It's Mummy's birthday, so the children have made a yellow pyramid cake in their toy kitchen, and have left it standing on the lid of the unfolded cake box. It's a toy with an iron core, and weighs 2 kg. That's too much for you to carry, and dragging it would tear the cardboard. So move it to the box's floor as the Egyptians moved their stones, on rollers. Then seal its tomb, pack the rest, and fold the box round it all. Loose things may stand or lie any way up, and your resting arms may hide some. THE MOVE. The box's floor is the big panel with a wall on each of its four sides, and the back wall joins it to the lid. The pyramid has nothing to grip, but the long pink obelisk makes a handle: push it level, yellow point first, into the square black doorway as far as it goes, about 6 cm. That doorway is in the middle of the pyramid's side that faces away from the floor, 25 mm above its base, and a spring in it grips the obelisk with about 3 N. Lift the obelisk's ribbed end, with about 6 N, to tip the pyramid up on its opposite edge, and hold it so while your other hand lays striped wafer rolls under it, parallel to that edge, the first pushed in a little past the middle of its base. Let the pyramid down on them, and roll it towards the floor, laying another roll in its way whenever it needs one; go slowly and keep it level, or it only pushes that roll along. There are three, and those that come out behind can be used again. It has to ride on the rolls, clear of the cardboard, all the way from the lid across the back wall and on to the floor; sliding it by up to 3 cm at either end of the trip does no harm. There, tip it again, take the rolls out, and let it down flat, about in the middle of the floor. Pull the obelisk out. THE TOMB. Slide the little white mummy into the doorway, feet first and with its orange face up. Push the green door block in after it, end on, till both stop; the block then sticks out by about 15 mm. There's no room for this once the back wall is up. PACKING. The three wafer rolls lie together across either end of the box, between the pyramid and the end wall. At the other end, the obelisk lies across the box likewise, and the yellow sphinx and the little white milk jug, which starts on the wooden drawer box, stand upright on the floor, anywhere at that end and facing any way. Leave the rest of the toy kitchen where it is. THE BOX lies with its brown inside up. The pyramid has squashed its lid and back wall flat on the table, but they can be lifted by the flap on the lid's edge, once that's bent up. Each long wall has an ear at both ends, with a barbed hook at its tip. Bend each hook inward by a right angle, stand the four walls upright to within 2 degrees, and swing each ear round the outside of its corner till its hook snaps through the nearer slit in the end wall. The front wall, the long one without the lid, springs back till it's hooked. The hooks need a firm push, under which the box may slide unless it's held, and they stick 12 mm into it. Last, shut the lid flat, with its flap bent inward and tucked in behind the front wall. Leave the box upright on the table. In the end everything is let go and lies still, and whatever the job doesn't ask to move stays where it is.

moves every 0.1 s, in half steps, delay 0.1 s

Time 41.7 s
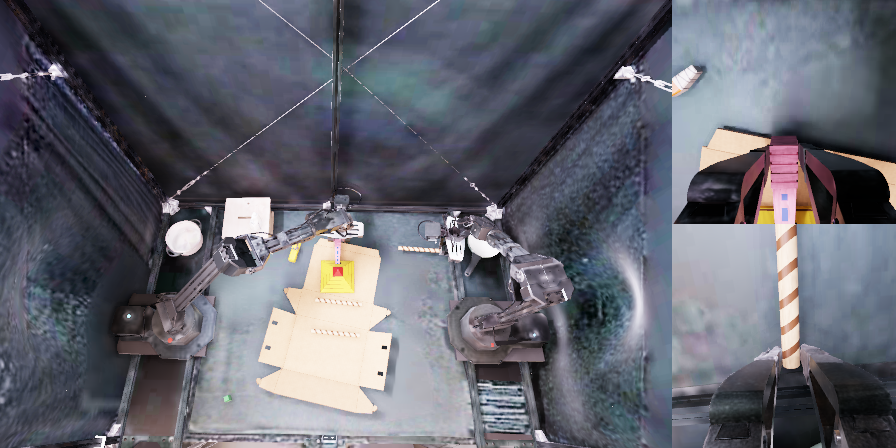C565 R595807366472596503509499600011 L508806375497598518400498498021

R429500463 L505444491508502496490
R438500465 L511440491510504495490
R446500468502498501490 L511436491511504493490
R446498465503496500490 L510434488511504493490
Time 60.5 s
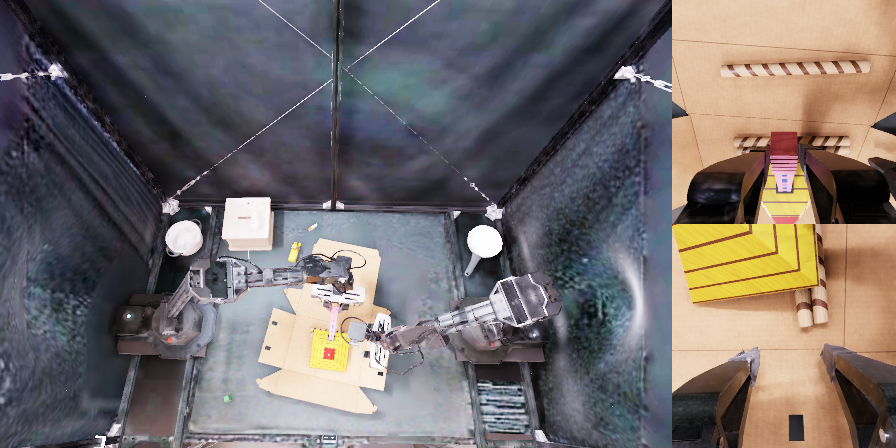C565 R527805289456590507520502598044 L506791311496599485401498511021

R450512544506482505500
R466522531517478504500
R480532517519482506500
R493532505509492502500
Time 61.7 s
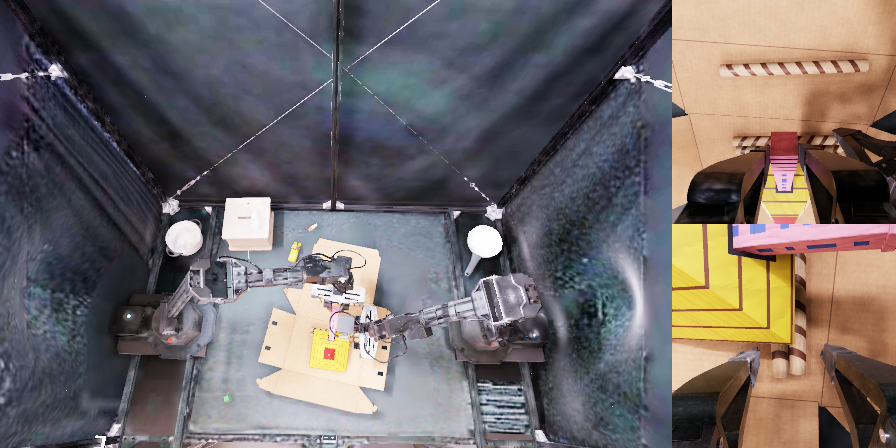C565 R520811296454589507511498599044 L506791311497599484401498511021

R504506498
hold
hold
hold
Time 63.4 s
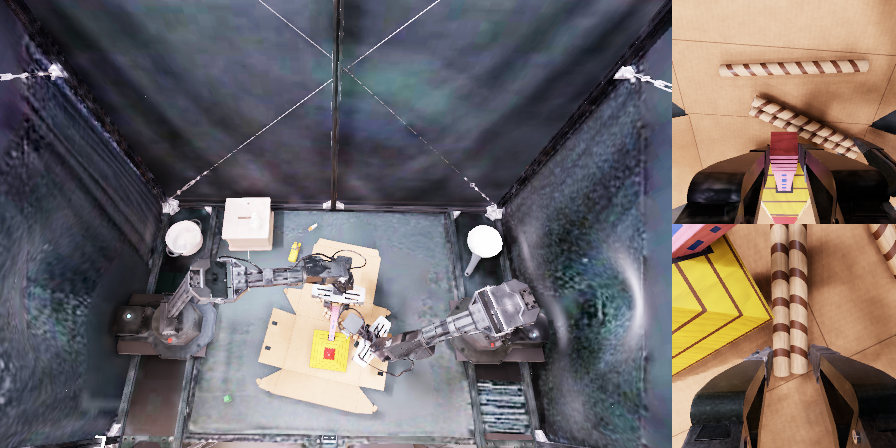C565 R525811294468588534564494577025 L506791311497599484401498511021

R512492468491566498490
R513492469494564498490
R513490456498570496490
R512488445500576494490
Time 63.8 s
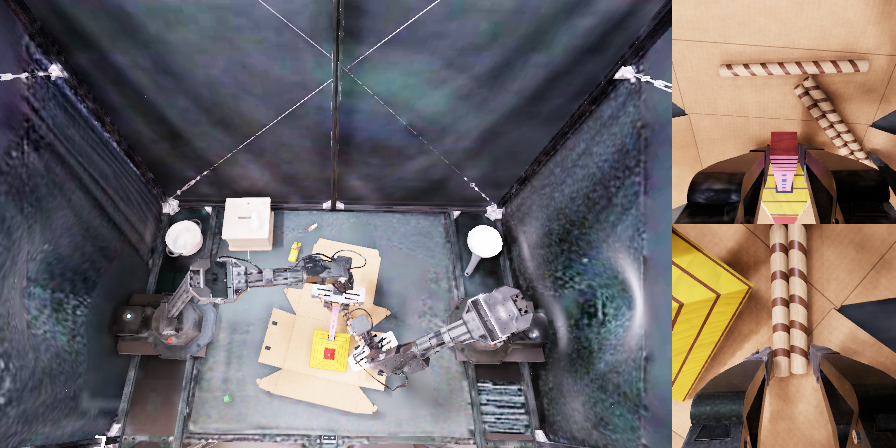C565 R528811288485591540590496544025 L506791311497599484401498511021

R503488432500570494490
R491486421501564496490
R478488424503552497490
R470488427503546500490
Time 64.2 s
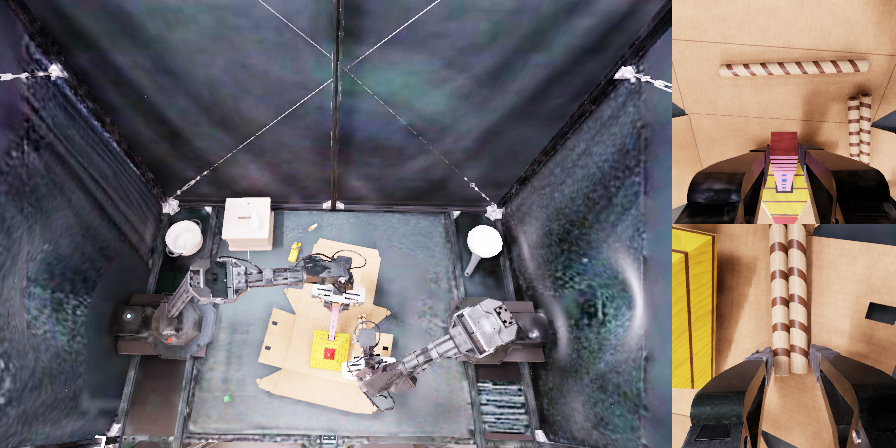C565 R528810277506591541600492502025 L506791311497599484401498511021

R468492439503538503490
R469496447503534503490
R464500475506518508490
R457500498508506512490
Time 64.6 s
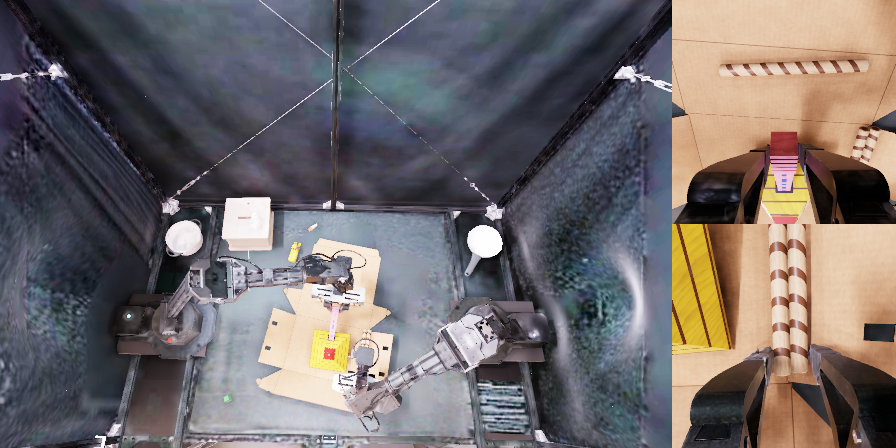C565 R524811267515590541598493480025 L506791311497599484401498511021

R468494504507500511490
R479490503505500507490
R486486501
R489486501
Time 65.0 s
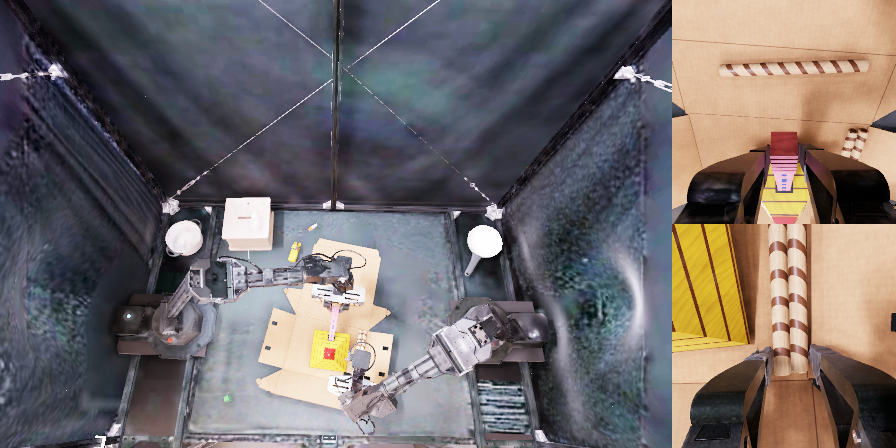C565 R520813267512589543598497479025 L506791311497599484401498511021

R490486502
R492486501
R493490502
R494492500
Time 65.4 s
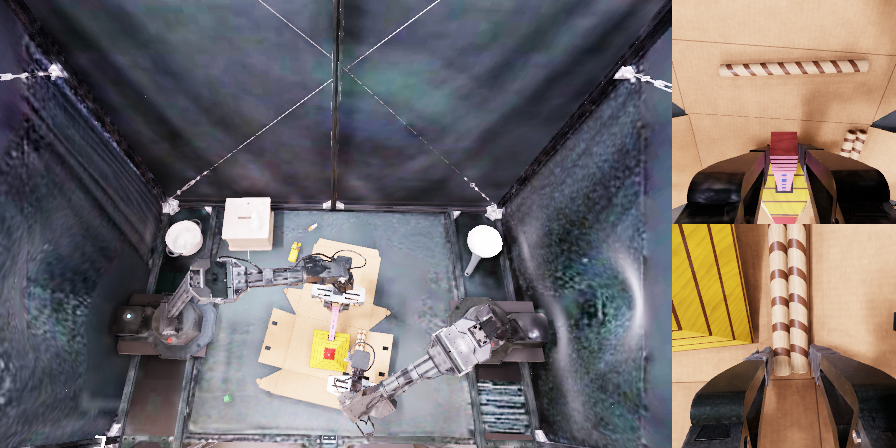C565 R520812267512589544598497479025 L506791311497599484401498511021

R494494500
R497494500
hold
hold
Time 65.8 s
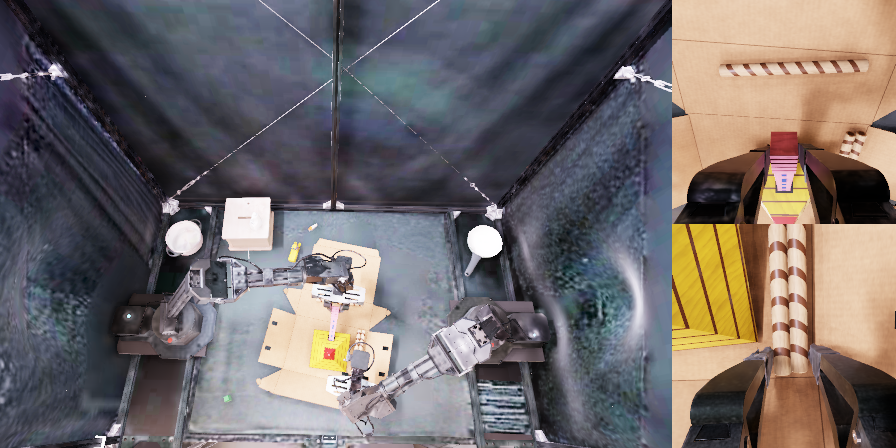C565 R519811267512589544598498479025 L506791311497599484401498511021

hold
R500486503500498500515 L500524506485500503490
R503476505500496500515 L501544511469500505490
R500448513503486503513 L501558514464498506490
R500430521505476504500 L501558511465498507490
R504446532503460505500 L501554508468498507490
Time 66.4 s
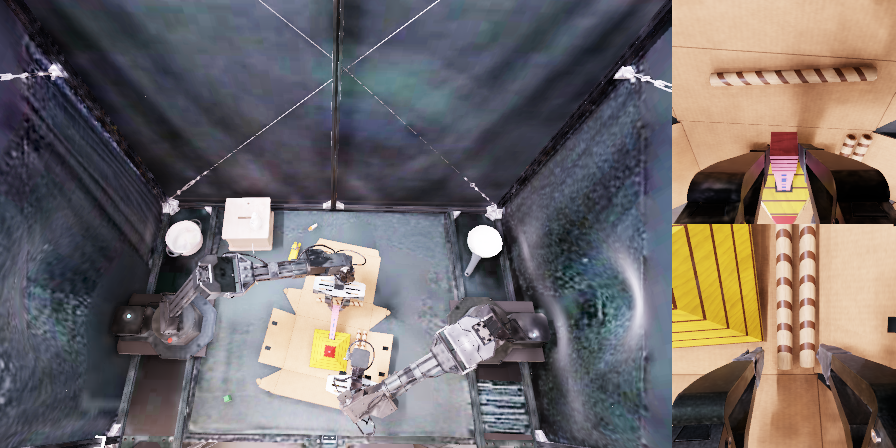C565 R518806268508589545599499483038 L507796313495595471401499511021

R512474536503448503500 L499554507468500507490
R519490537502442501500 L498548506475498505490
R526494538501442498500 L497540503479498506490
R535494540500444497500 L497526503486498504490
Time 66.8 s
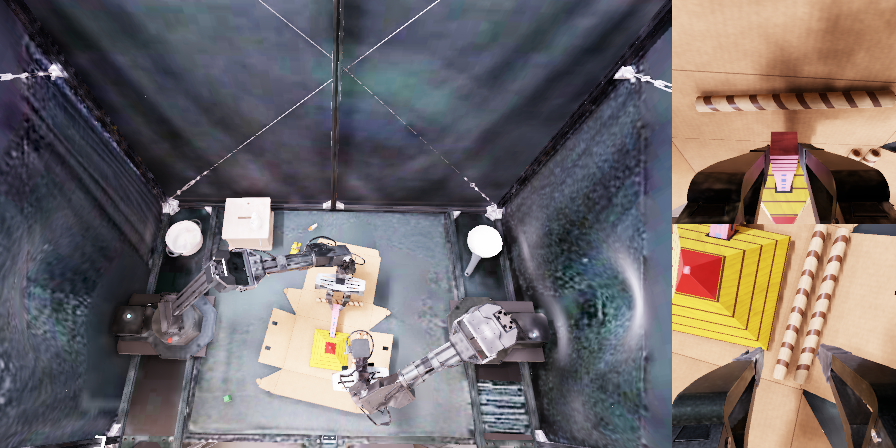C565 R520799273492588546599502514038 L507803315493590456401498511021

R540498539501446496500 L497516497492500504490
R537500539501452496500 L497514510
R536502535500458494500 L498514524
R537502539500452494500 L498514530
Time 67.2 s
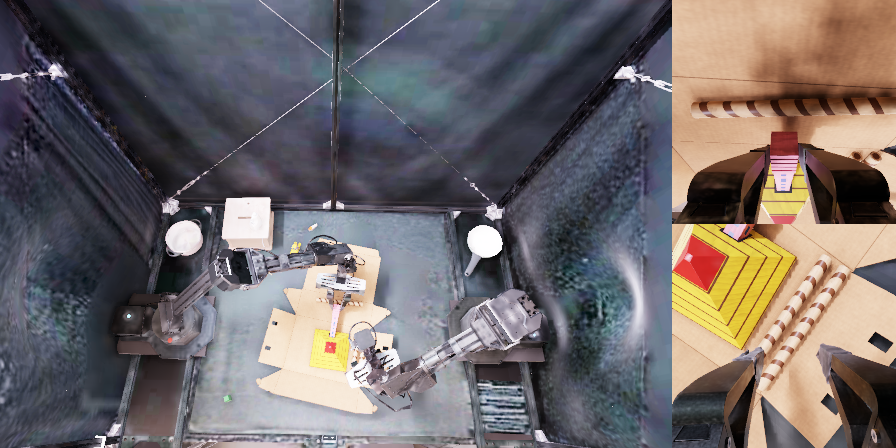C565 R525797278478589541590502545038 L507804316492588454401497512021

R545502543500444494500 L499514536
R546504539497450495500 L494514532
R544508532494460495500 L493514530
R549512526487460494500 L491514529497494500490
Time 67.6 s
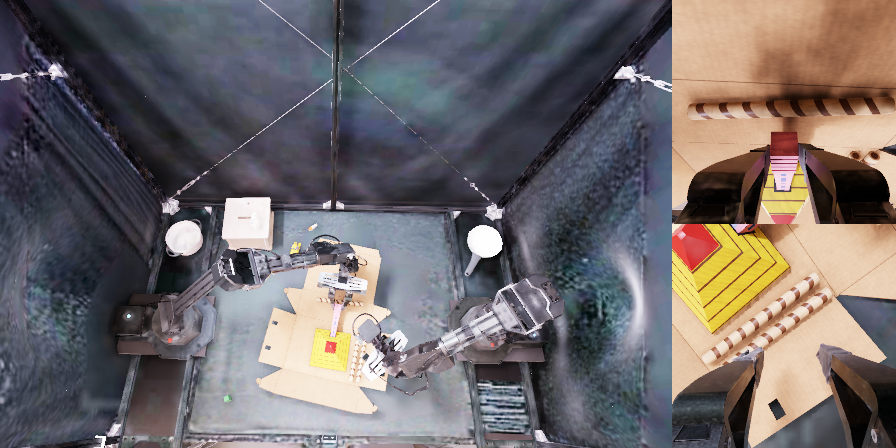C565 R532795284468589531571501570038 L508804316491588453401497514021

R556512524482454493500 L491514529499494502490
R558508515469454497500 L491514529499494502490
R559502505459458502500 L491514529499494502490
R539500541496454502500 L491514529499494502490
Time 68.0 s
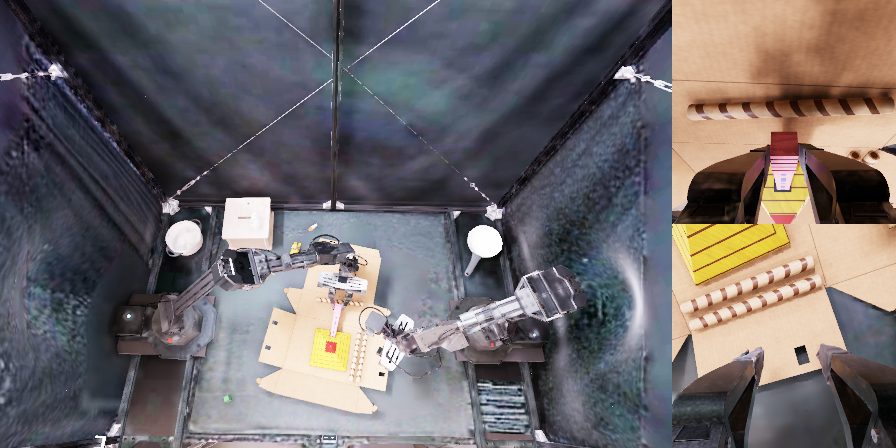C565 R541794287463593509546510588038 L508804316492588453401498514021

R519500579536450504500 L492514522497494503490
R512508560536464501500 L492514509
R508512531520484498500 L493512496
R507518511505496497500 L494510495
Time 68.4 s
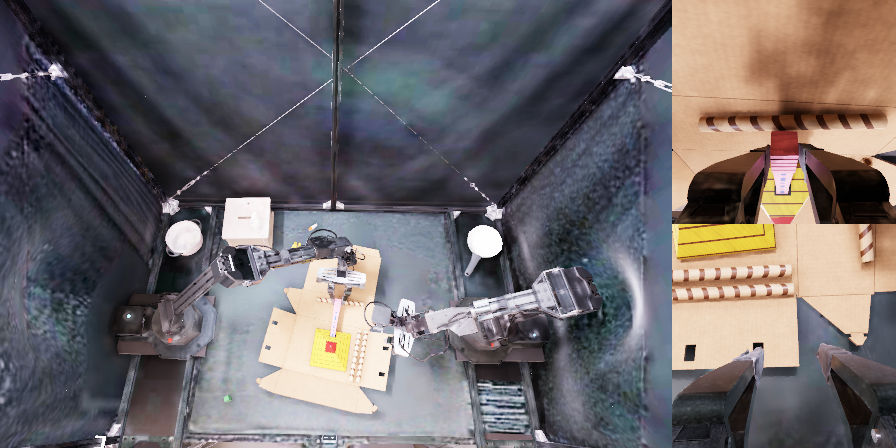C565 R544792296457590509522500598038 L508804320494587452401499510021

R507518504 L494508495
R509518502 L494508495
R507518501 L494506495
R506516502 L497504495
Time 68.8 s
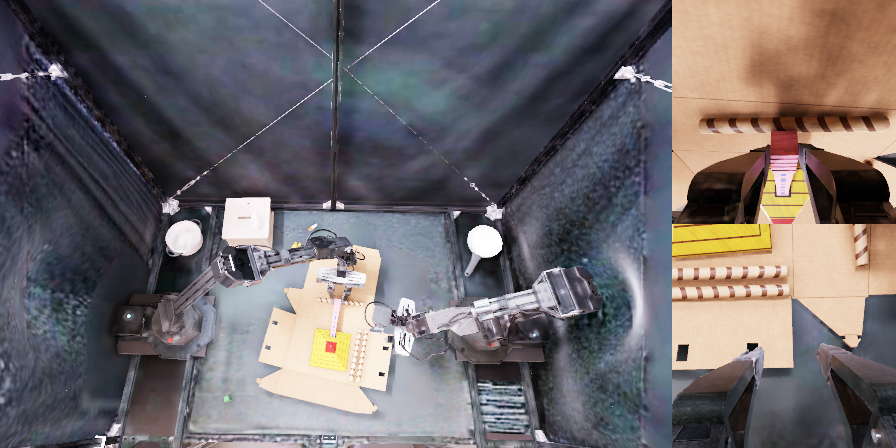C565 R544792297457590510521499598038 L508805320494587452401498510021

R504512501 L497504495
R502506501 L497504495
R502504501 L498504496
L498504496
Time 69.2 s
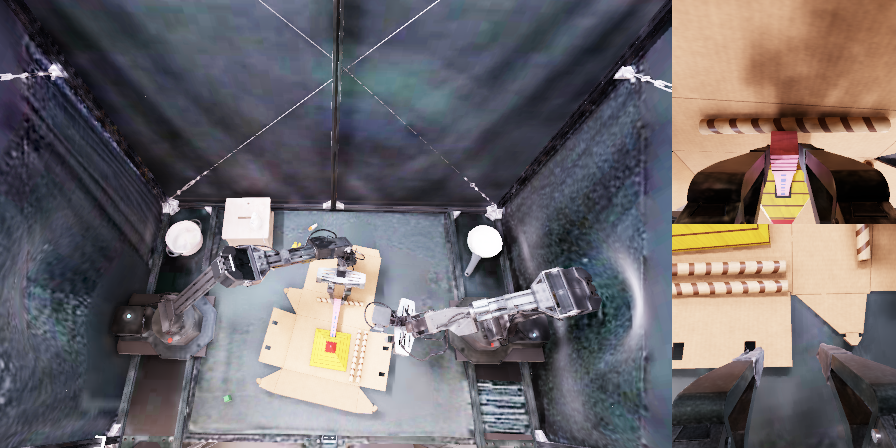C565 R545794297458590510521499598038 L508805320494587451401498510021

L498504496
L497504497
L498504499
L498504499
L498504496
L498504496
R477510518490506502530 L494502516505506504490
R455518535481510507530 L492502538509508505490
R464514540493504505518 L497498547510506503490
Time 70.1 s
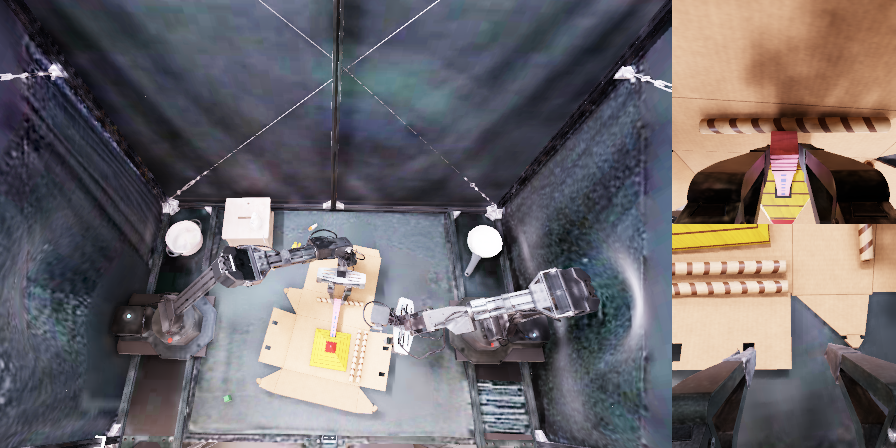C565 R543796298459591508521501598058 L508805320492587452401497511021

R483502530510494501500 L499496557510504501490
R492494506513488500500 L501492577511500499490
R491492498507492501500 L499490594514498499490
R490492494 L497484605511496496490
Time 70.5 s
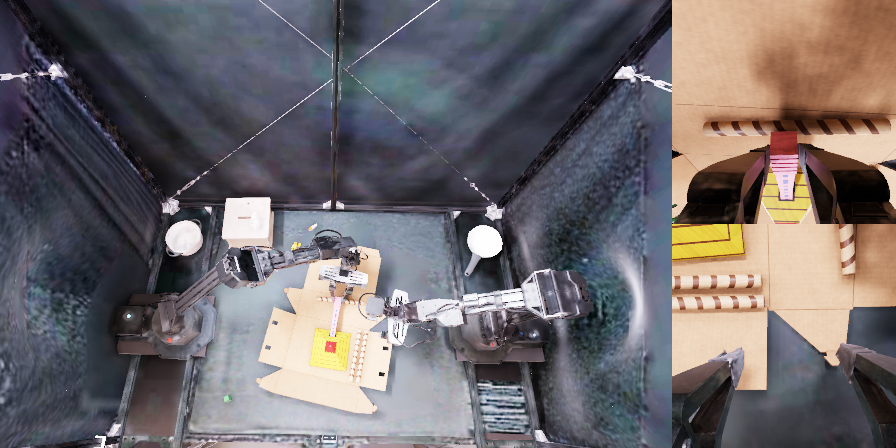C565 R542798304460591510520499598068 L508805323488589455401494516021

R490490494 L497478612508494494490
R488488490496500505500 L464474592502496491490
R488490487493504505500 L438470555495502490490
R471498507489504507500 L432466506492506491490
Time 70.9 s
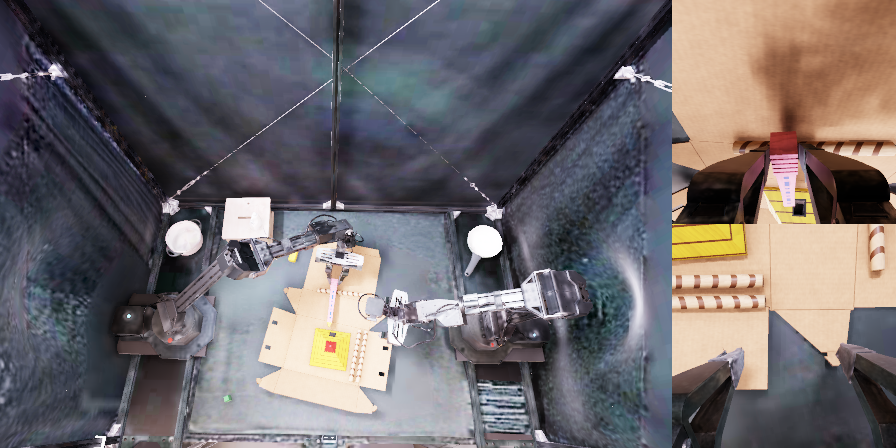C565 R541798303460591509520499598068 L503805338488590457401494514021

R457508526489504507500 L437460475492508488490
R451514548492504506500 L460462430493504486490
R452516556496502507500 L477470394493500486490
R452514551496502507500 L496476368495500488490
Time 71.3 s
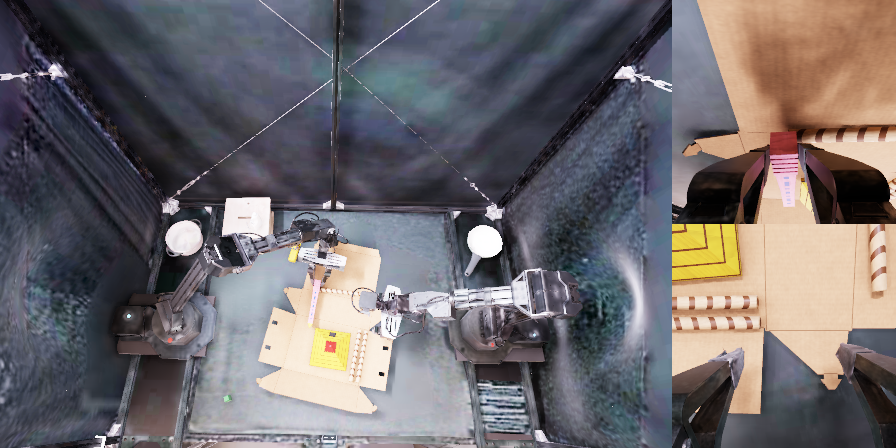C565 R536800308458591505519504598068 L490804334488588454402495517021

R454514548496502507500 L505482355496502489490
R451522555500498506500 L503486369499500492490
R447530565503496505500 L496490387500500494490
R468532547509494502500 L502498426
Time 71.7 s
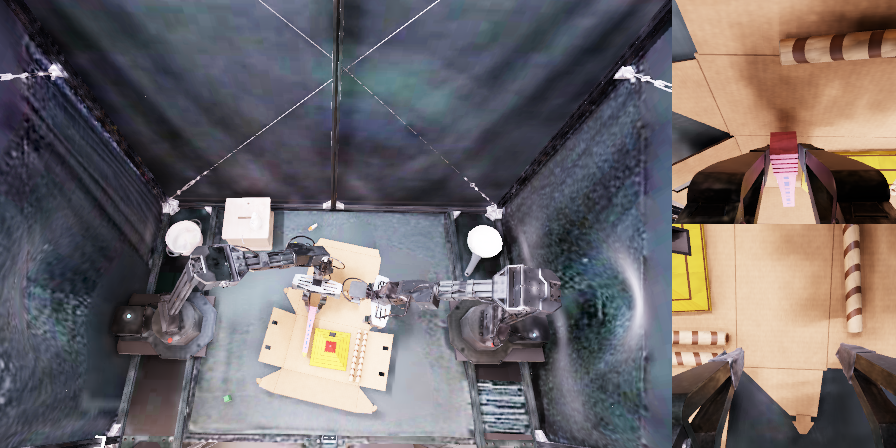C565 R529805317456590503517504599068 L488805312488588453402497518021

R491528523511492499500 L508506454
R499514504508492499500 L511506483501500496490
R501504498506494500500 L511506499501502498490
R502500494 L508500499
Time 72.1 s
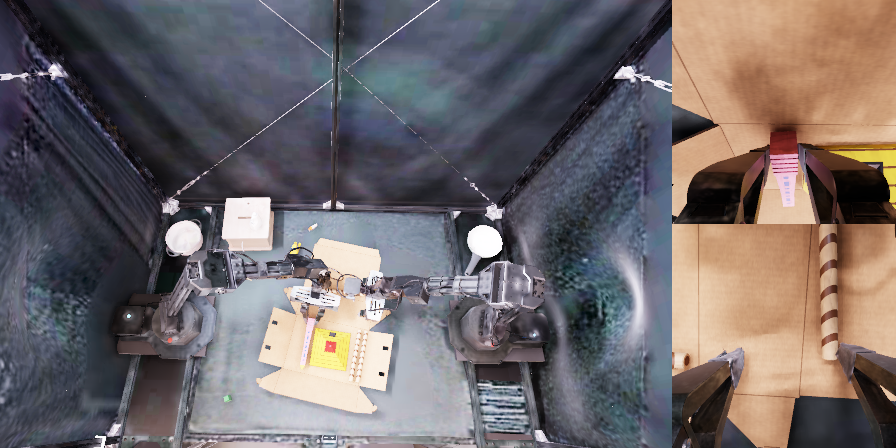C565 R526810322456590507513499599068 L487808305488588454402497519021

R502500494 L510498498
R502500494 L510498498
R504500493 L510498498
R504500493 L510498498
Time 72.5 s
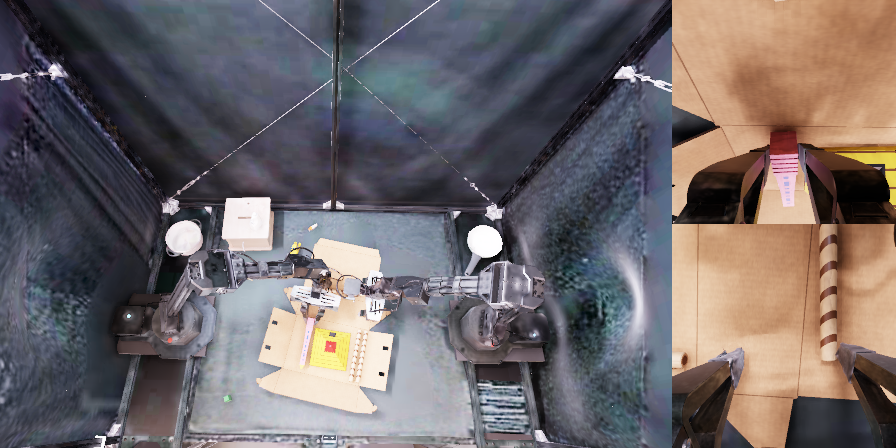C565 R527810322457590507512498599068 L487808305487588454402496519021

R502498494 L508498496
L510498498
L510498498
L510498498
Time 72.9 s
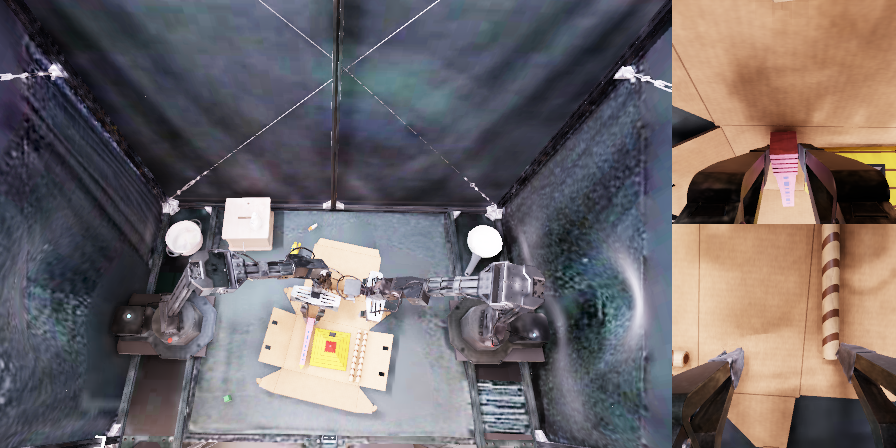C565 R527810322457590507512498599068 L487808305487588454402496519021

L508498496
L510498498
L510498498
L510498498
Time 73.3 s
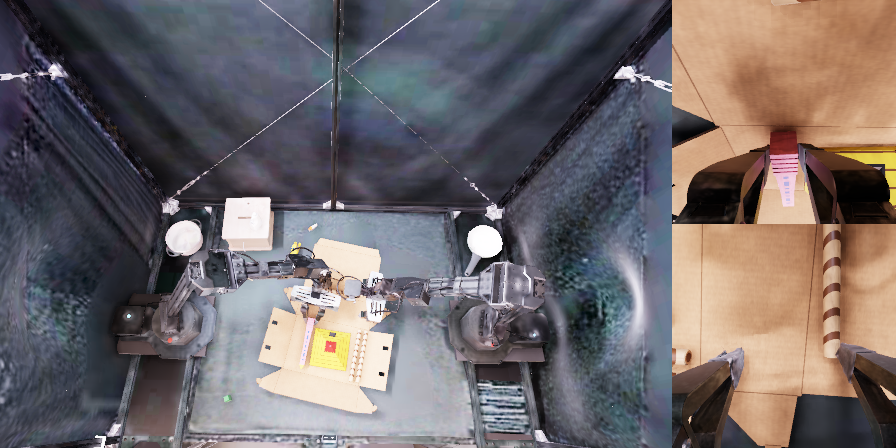C565 R527810321457590507512498599068 L487808305487588454402496519021

L508498496
L508498496
R500490506497500500500 L503490500500500497540
R502482510496502499500 L499482502501500498540
R500486518 L476462513503500500540
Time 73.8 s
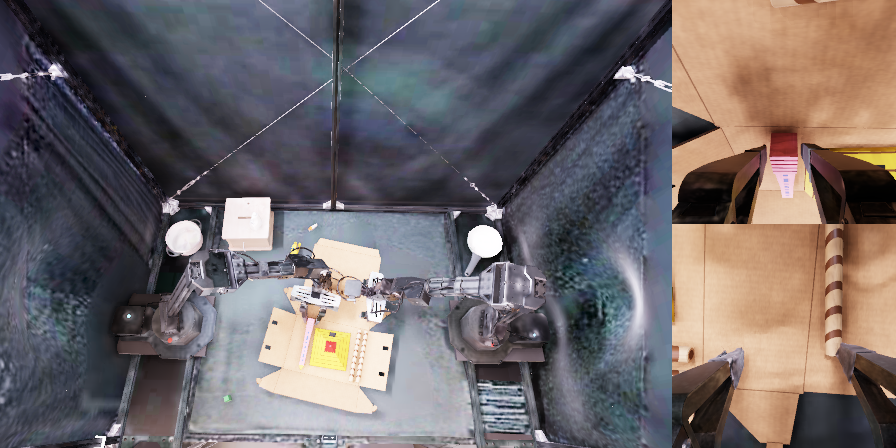C565 R528810321457590506511499599068 L487808306487588454402496520037

R492490528499504504500 L455442522504502498522
R488492532500502506500 L443430543514504496508
R488494532 L440434559525504495500
R488498532 L454458579538506493500
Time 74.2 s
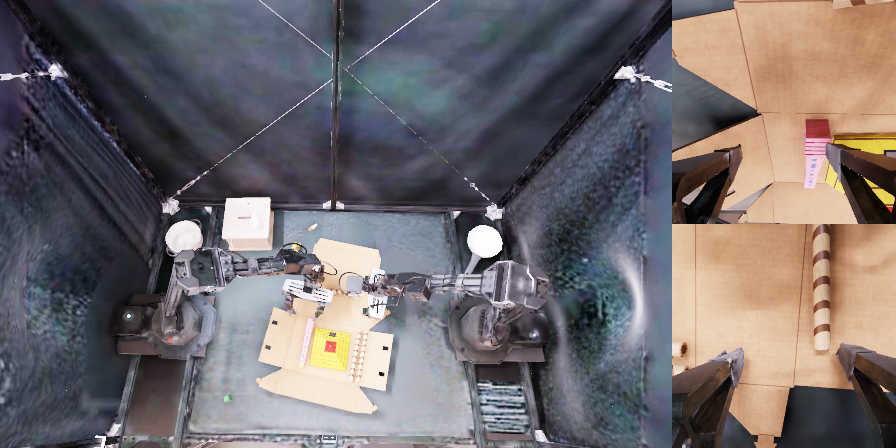C565 R528809323457590505512501599068 L479802310485591460403493522068

R490500531 L471478590546508489500
R492506528 L487490596551506486500
R495512525503498500500 L494492597553506484500
R494510519 L498488590548504483500
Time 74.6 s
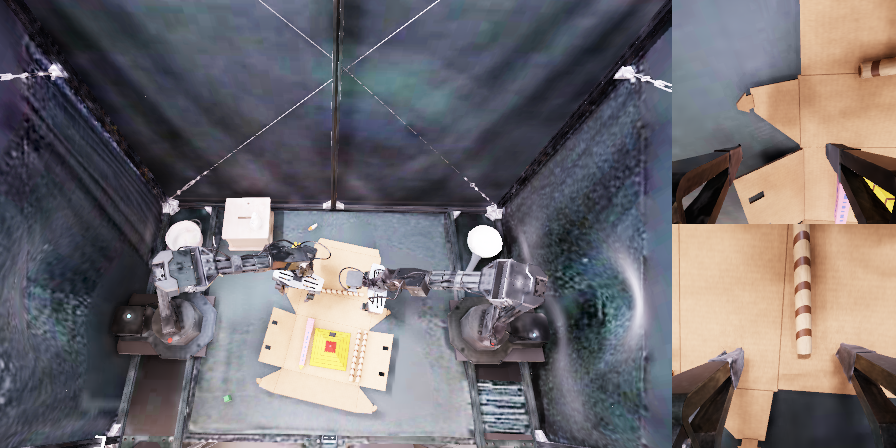C565 R528809327457590505512500599068 L473800325488598487404491525068

R493506515504496501500 L501484582543504484500
R492502512 L499484578541504485500
R494502510 L498482580543506486500
R494502510 L498482582547508485500
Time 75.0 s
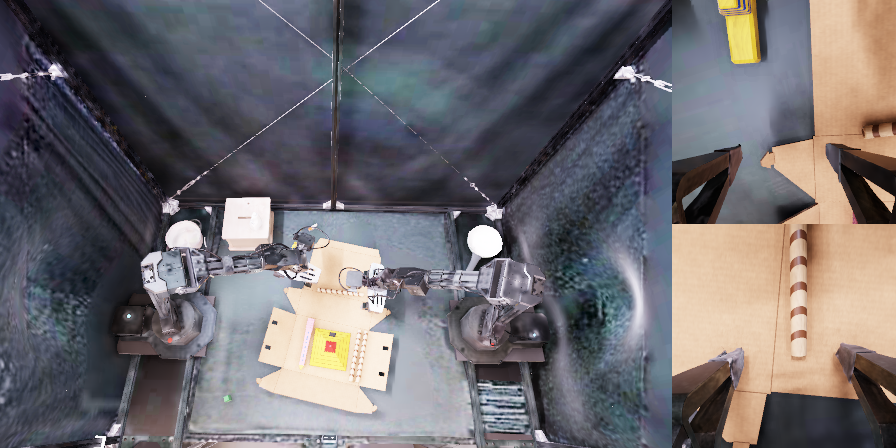C565 R528810328457590505510499599068 L473800339495599514404492526068

R494502510 L500480584548508483500
R494500510 L502474591551514486500
R495500506 L504468598554520488500
R497498503 L507472600558520484500
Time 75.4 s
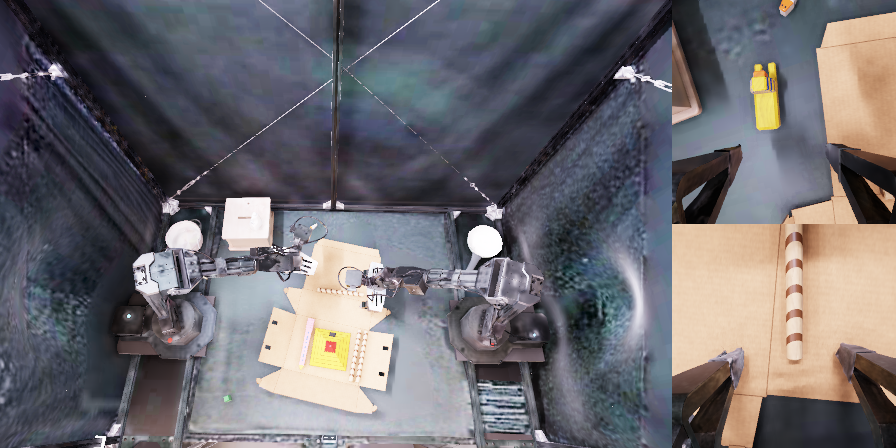C565 R528810329456590506510498599068 L472799353504590543405490530068

L510476597559516477500
L512490573548516480500
L511500552537518487500
L487542497498488490500
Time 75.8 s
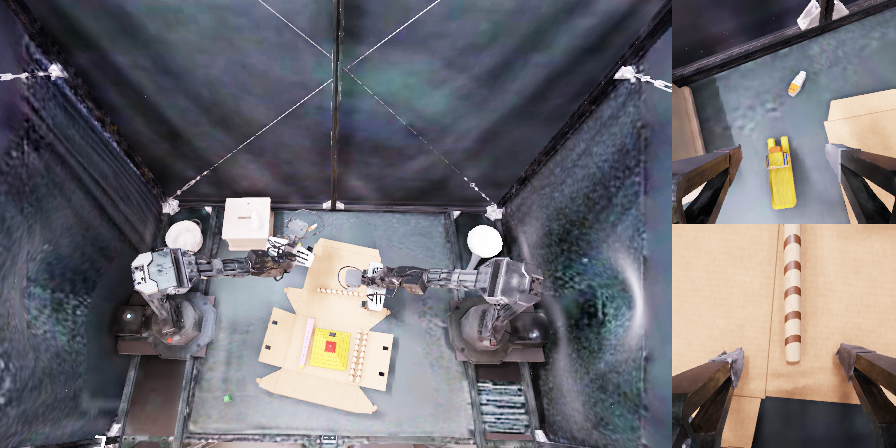C565 R527810329456590506510498599068 L474798368519571568407492535068

L460578451461460490500
L466560453464466493500
L482528475481482497500
L494508492494494500500
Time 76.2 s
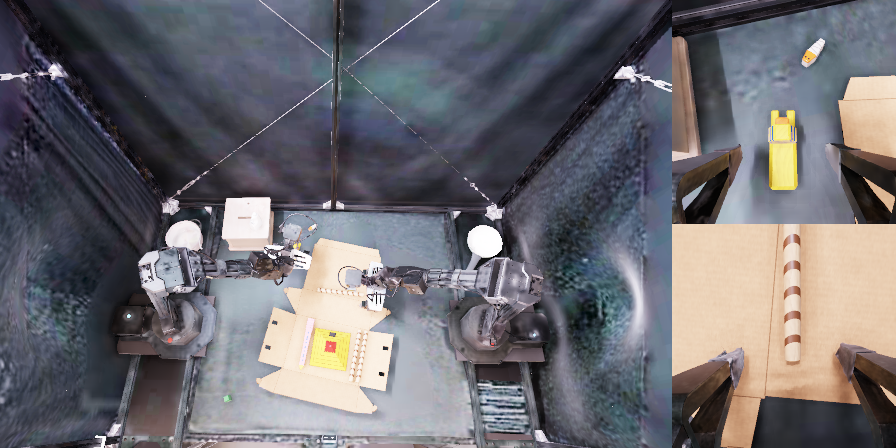C565 R527810329456590506510498599068 L471806363514578561402500521068

L495504496
hold
hold
hold
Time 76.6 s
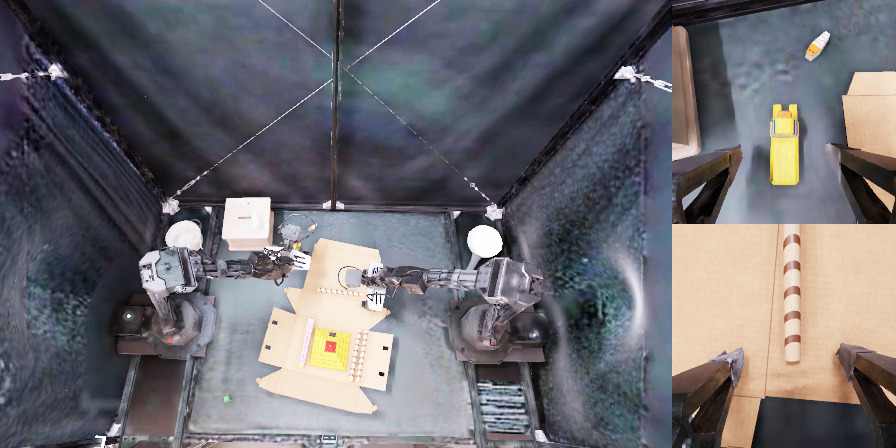C565 R527810329456590506510498599068 L470807363513579559402501520068

hold
hold
R496516502499504502460 L503512505506506500460
R490530502497508503460 L509526511512512502460
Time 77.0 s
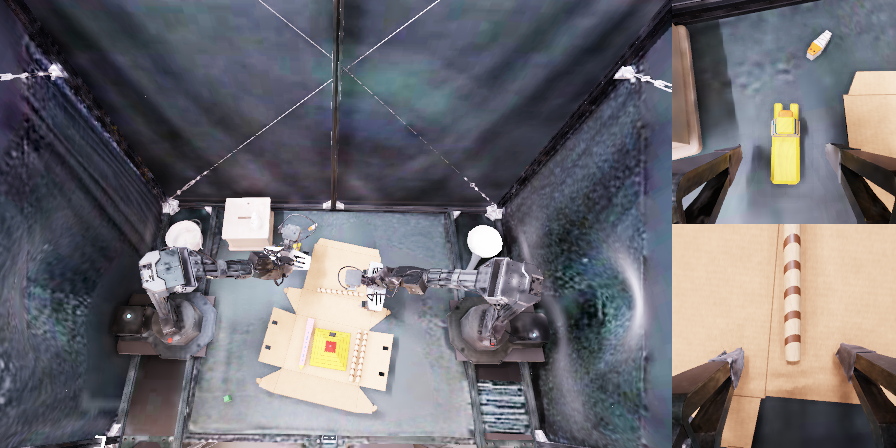C565 R527810329456590506510499599061 L470807363512579560402500520062

R496526502500504500460 L502526501503504500460
R506514500501498496465 L491516489493492499465
R510506498501496496477 L490508487493490499477
R510506495500498497489 L494506492494494500478
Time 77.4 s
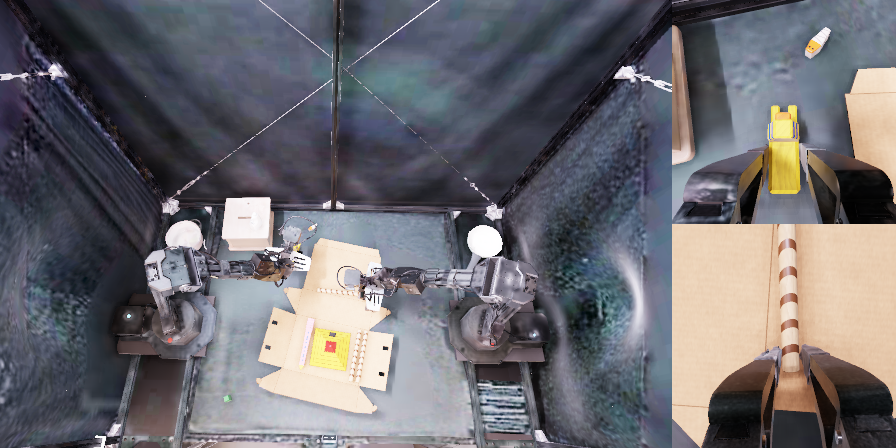C565 R526812330455589507511498599012 L470810363513578561402500521024

R507506495500500497489 L490512487490490499478
R507506495500500497489 L484518479484482497478
R511506496500498497490 L484492447472486500490
R511508496500496494490 L483468420461492503490
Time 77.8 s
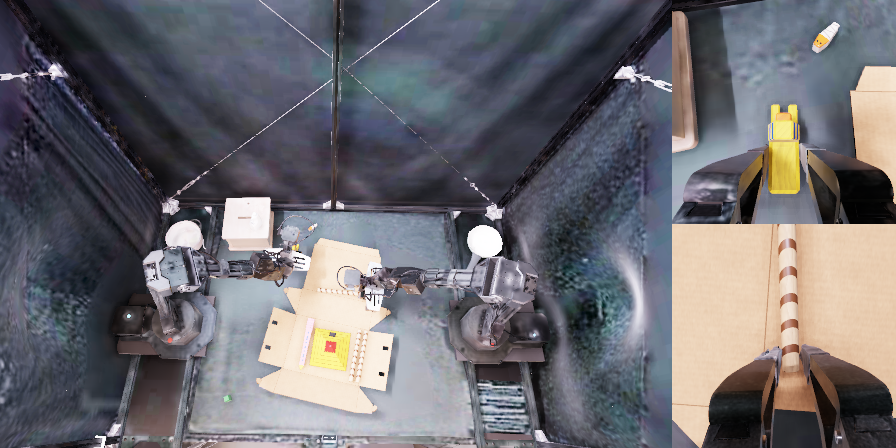C565 R526812330455589507511498599012 L469810361510581557401501516024

R512480492500494494490 L500458395454526511490
R514454486496492492490 L523454383456558512490
R506428465490482497490 L530452397466578516490
R493412449485470503490 L527452413473584519490
